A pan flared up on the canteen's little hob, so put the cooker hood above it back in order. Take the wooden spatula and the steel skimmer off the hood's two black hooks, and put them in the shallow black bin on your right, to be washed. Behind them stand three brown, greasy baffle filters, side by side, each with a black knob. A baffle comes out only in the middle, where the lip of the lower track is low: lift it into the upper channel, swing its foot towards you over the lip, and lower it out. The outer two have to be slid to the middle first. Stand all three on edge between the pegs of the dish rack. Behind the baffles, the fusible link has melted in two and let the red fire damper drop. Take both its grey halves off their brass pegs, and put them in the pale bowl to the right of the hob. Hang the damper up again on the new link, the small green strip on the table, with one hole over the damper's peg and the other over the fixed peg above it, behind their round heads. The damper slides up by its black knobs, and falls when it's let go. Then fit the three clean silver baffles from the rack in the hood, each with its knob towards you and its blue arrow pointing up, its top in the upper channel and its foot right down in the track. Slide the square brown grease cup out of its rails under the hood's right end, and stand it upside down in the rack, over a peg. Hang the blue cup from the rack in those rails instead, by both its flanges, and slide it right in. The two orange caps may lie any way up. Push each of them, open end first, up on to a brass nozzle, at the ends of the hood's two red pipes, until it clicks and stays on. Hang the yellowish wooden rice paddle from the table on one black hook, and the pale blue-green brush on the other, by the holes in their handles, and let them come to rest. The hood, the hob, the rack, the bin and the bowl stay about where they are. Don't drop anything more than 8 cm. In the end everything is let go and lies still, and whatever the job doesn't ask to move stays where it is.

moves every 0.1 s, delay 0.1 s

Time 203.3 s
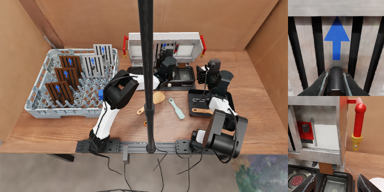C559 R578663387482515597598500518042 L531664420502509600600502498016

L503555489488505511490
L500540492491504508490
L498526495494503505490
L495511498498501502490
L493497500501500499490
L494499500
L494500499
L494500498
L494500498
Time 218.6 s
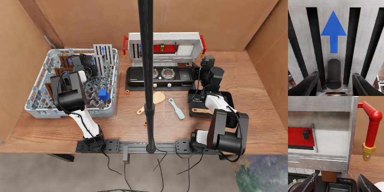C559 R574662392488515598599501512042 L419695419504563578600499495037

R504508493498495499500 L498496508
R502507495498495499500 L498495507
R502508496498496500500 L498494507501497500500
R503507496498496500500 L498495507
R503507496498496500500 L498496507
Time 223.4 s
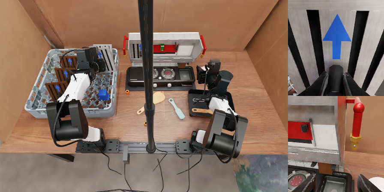C559 R579663387483515597599501517042 L441667404515556582598480496016

L522501478506497497490
L530504473506498497490
L520501480505498498490
L518502482505497499490
L521503482506496499490
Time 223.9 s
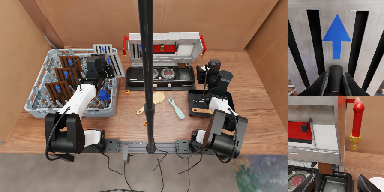C559 R579663387483515597599501517042 L454669396519552583597476493016

L529506478506497499490
L516503484505496499490
L515503488505495500490
L520504490505495501490
L529507487504496502490
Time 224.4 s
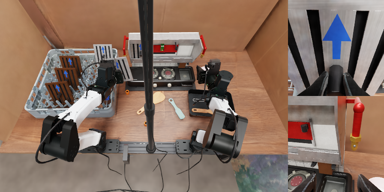C559 R579663387483515597599501517042 L466672390520549585597475491016

L516506490503495502490
L512502496503493502490
L513497501504493502490
L522492503505494502490
L524482506508494501490
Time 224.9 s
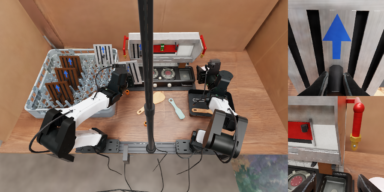C559 R579663387483515597599501517042 L479674386521548585597478488016

L529475510510494501490
L531475512509493501490
L532480512508493502490
L518483509507493501490
L518485510506492502490
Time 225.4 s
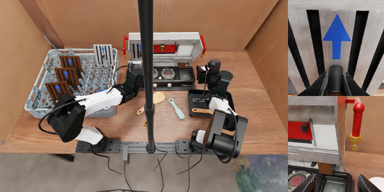C559 R579663387483515597599501517042 L497674387519546587598485486016

L523486513506492502490
L532488515506493503490
L519490510505494502490
L517492512505493503490
L520492515505493503490
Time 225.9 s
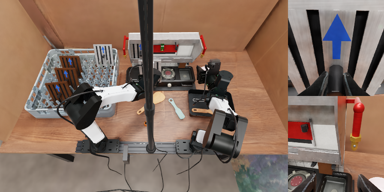C559 R579663387483515597599501517042 L510675390515545588599490488016

L530495517505493504490
L519494512505494503490
L516496515505494503490
L517497520505493503490
L523501524504493504490
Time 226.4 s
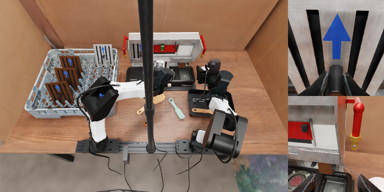C559 R579663387483515597599501517042 L522678395510545589600497491016

L515497527504494504490
L504489529505495502490
L497481530506495501490
L492480524505495501490
L491480523505496501490
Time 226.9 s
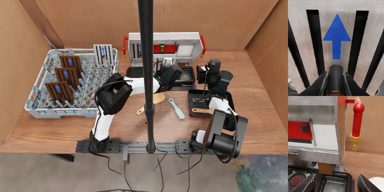C559 R579663387483515597599501517042 L531681402507545589600500492016

L492479521505497501490
L494476522505497501490
L495475522504497500490
L495479516504498500490
L495485511503498500490
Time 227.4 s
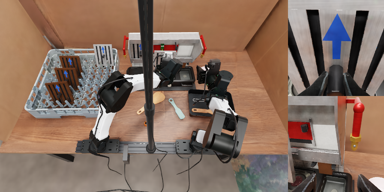C559 R579663387483515597599501517042 L531676409505542591600500495016

L494490507
L494490507
L494490506
L494490506
L494490506
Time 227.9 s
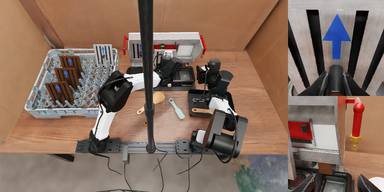C559 R579663387483515597599501517042 L531675410504541591600501495016

L496492504
L497493502
L499495500
L499495500
L499495500
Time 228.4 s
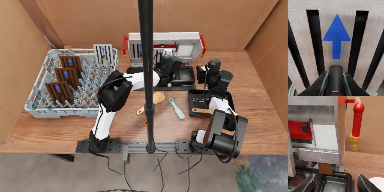C559 R579663387483515597599501517042 L530674411504541591600501495016

L499495500
L499496500
L500496500
L500497500
L500497500
L500498499
L500498499
L500498499
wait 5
L500502489
L499505479
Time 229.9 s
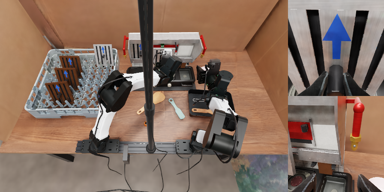C559 R579663387483515597599501517042 L530673412503540592600501496016

L495509476
L495516474
L496518482
L495517488497499501490
L495511498
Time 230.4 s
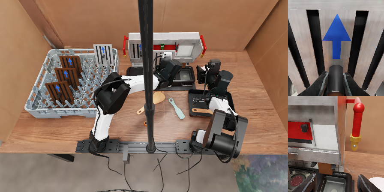C559 R579663387483515597599501517042 L529673406503538592600500496016

L495509504497499501490
L496507508497500502490
L498505510
L499504510
L501506512497501502490
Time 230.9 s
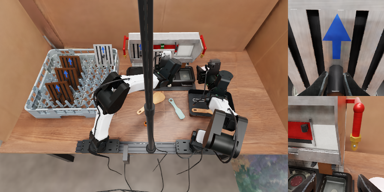C559 R579663387483515597599501517042 L528672407502538592600499498016

L502507513496502502490
L504509512497503502490
L504517508496503503490
L504524503495503504490
L505523503495503504490
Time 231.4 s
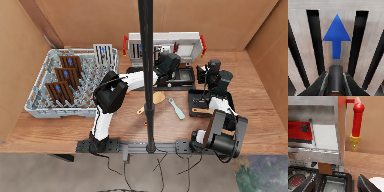C559 R579663387483515597599501517042 L528666411502537593600497499016

L505523503495502504490
L505523503495502504490
L503521502496502503490
L501512501498502502490
L500504500
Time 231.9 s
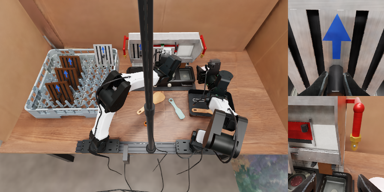C559 R579663387483515597599501517042 L529671411503540592600500497016

L499503500
L499502499
L499502499
L498503499
L498503499
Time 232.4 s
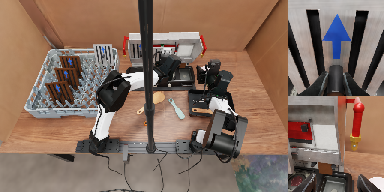C559 R579663387483515597599501517042 L529671412504540592600501496016

L498504499
L498504499
L498504499
L498503499
L499502499
hold
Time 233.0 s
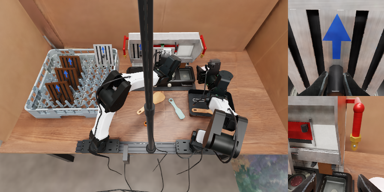C559 R579663387483515597599501517042 L529672411503540592600501496016

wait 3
L500496504
L500493508
L500491512
L502487515
L505476516502500497490
